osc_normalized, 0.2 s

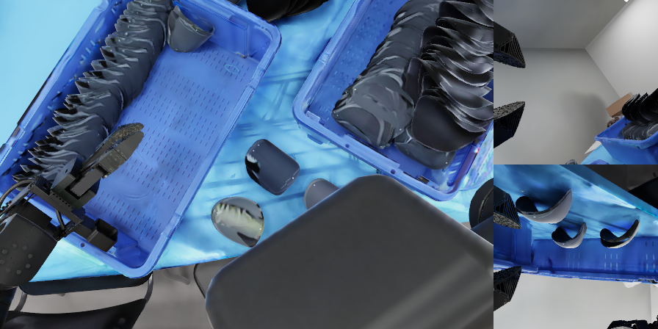R -11 -224 146, 93 29 -24, 21 13 97, 50. L 389 95 383, 15 -98 16, 58 -5 -81, 45. Camera 156 21 996, 14 -8 -99, -51 -86 0

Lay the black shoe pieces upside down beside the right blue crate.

done
